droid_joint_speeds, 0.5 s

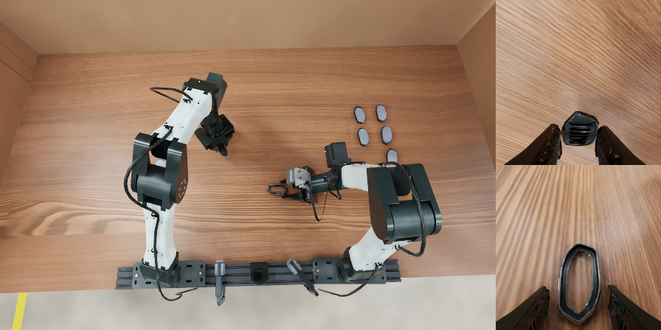R joints 6 106 36 -15 -57 -82, 238 -87 14, -1 86 -51, 100 0 -2, 45. L joints -17 129 103 -72 11 -49, 373 109 54, -18 -11 -98, 55 -83 -1, 22. Camera 19 0 903, 32 3 -95, -2 -100 -4

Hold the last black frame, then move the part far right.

[0.00, 0.00, 0.00, 0.00, -0.01, 0.00, 0.74, 0.00, -0.01, 0.00, 0.00, 0.00, 0.00, 0.82]
